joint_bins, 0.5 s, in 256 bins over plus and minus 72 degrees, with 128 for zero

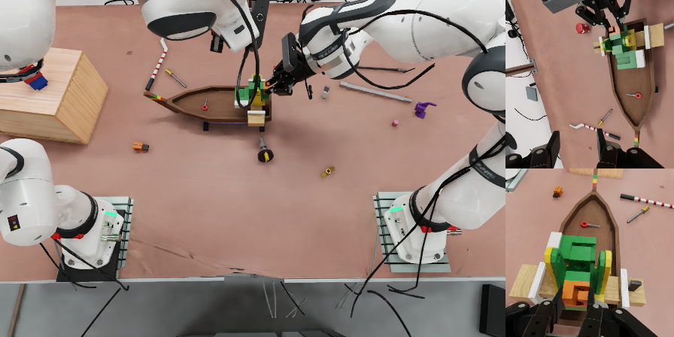R joints 44 12 -2 -129 82 148 -119, 412 -57 171, 0 71 -70, 100 -1 -1, 29. L joints -69 -6 8 -109 35 111 27, 385 79 443, 53 10 -84, -84 19 -51, 45. Camera -225 8 1027, 37 -1 -93, -2 -100 0

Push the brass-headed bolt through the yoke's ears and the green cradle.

128 128 128 128 128 129 128 1 135 135 135 134 115 125 111 129
